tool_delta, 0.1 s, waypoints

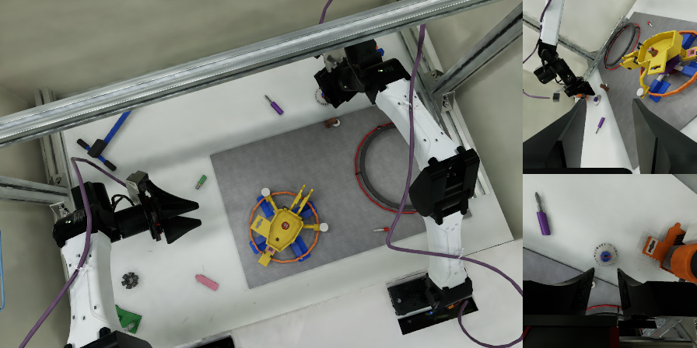R 194 899 398, -34 87 36, 72 0 69, 46. L -144 746 60, 87 32 37, -4 80 -61, 50. Camera 956, 0 98 19, 100 0 0

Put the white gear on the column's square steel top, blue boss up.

R502497510502500495499 L500501500499500501499
